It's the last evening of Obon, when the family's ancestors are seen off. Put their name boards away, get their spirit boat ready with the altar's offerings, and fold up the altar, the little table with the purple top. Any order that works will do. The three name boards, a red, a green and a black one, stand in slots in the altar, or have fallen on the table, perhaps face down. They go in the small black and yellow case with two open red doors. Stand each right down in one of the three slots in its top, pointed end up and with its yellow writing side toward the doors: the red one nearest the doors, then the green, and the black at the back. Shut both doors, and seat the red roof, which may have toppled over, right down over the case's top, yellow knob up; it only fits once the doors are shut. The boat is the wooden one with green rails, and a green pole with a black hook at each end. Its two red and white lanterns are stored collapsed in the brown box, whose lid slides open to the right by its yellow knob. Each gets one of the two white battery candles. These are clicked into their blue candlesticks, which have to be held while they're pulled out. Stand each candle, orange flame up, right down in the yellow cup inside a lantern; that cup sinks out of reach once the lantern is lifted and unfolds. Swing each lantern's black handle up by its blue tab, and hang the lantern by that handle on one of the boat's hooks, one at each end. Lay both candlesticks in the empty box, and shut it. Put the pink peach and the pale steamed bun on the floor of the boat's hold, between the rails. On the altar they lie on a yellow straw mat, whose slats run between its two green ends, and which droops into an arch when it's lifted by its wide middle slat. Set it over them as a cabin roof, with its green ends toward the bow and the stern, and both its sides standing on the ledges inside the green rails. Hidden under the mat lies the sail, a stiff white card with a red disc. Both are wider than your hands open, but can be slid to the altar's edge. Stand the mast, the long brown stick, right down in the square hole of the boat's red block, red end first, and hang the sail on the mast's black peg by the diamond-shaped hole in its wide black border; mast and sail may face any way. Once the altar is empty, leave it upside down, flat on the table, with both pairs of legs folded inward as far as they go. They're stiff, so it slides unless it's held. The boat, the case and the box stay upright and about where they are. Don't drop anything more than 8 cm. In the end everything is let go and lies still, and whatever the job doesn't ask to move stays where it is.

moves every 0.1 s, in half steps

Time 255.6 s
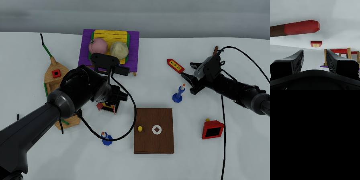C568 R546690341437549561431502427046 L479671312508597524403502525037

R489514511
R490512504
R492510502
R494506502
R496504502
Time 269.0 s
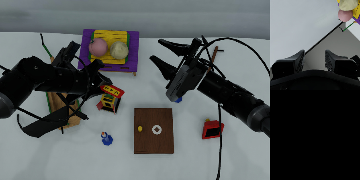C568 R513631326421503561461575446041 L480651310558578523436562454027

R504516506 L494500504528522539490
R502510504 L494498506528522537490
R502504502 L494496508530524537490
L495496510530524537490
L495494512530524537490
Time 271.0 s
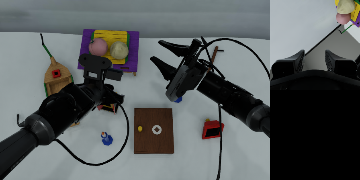C568 R514633327421504561461574445041 L478659311515587548403503525027

L506522508504506502490
L504518506504504502490
L504514506
L504508506
L506506506
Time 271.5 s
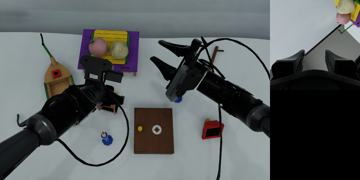C568 R514633327421504561461574445041 L478661312515586548403502525027

L506506504
L506506506
L504506504
L502504502
hold
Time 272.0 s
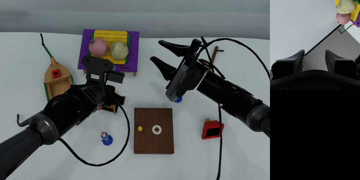C568 R514633327421504561461574445041 L478662312515586549404502527027

hold
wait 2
L494510502496498500490
L490516504492496500490
L490514506492496500490
L492512506
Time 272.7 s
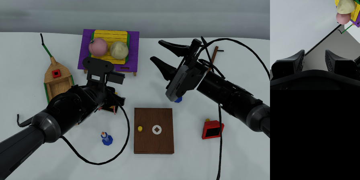C568 R514633327421504561461574445041 L478665312514587546404502527027

L494510506
L496510506
L496512506
L498510506
L500506502502500500490
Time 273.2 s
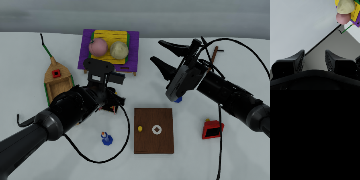C568 R514633327421504561461574445041 L478667312514588546403502526027

L502504500
hold
hold
hold
hold
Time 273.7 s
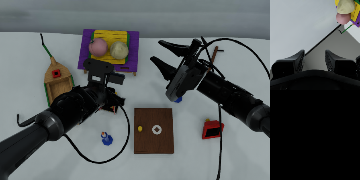C568 R514633327421504561461574445041 L478668312514588546403502526027

L502504500
L502510500
L504512500
L502516500
L500516500
L500516500498500500490
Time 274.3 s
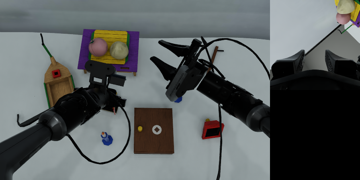C568 R514633327421504561461574445041 L479670312514587546403502526027

L500516500
L500516500
L498514500
L498516500
L498516500
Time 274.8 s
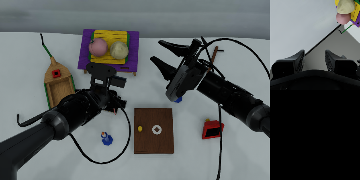C568 R514633327421504561461574445041 L479673312514588546404502526027

L498516500
L498516500
L498516502
L498516502
L498516502
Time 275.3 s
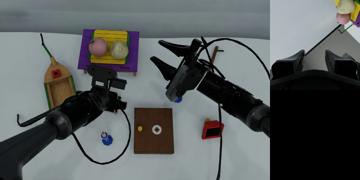C568 R514633327421504561461574445041 L479677312514588546404502526027

L496516500
L496514500
L496514502
L496516502
L496514502
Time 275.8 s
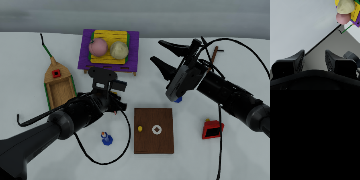C568 R514633327421504561461574445041 L479679312514588546404502526027

L496510502
L496504502
L496504502
L496504500
L496504500
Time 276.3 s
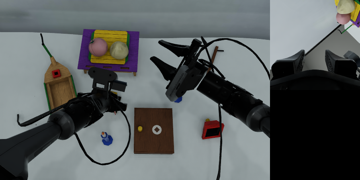C568 R514633327421504561461574445041 L479680312514588546404502526027

L496504500
L498504500
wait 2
L498494500500498500514
L500486500500498500512
L500488500498498500509
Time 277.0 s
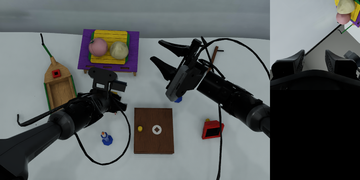C568 R514633327421504561461574445041 L479680312514588546404502526037

L498488500
L498488500
L498486502
L498486504
L496486504
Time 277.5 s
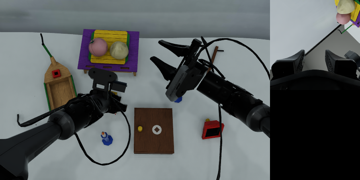C568 R514633327421504561461574445041 L479680312514588545403502526037

L498486504
L502486506
L502488506
L502490504
L500494502
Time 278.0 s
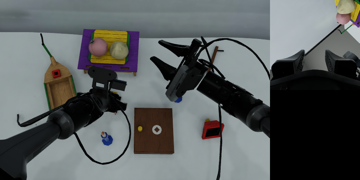C568 R514633327421504561461574445041 L479679312514588545403502525037

hold
hold
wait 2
L504468496
L507436490500502500500
L503436478494502502509
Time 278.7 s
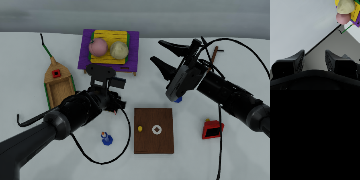C568 R514633327421504561461574445041 L478673312513588545403502525039

L498454468488502505509
L494486458482502505524
L492508454478502507520
L494520454476504505525
L494526456478504505516
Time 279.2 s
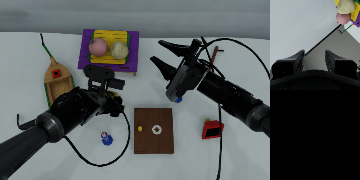C568 R514633327421504561461574445041 L477670305511593535403502526075

L496520468484502503508
L495524480488500503500
L495530486492500502500
L493536488492500504500
L493540488492500504500
